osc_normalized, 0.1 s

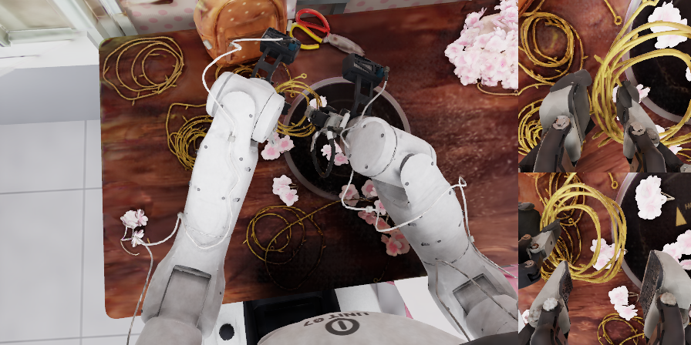R 451 -94 186, 56 17 -81, -32 -86 -40, 63. L 520 -7 148, 37 -27 -89, -59 -81 0, 21. Camera 227 73 930, 18 -3 -98, -16 -99 0

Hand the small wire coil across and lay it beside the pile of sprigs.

[0.000, 0.000, 0.000, 0.001, 0.003, 0.001, -0.05, 0.000, 0.000, -0.003, 0.000, 0.000, 0.000, 1.00]
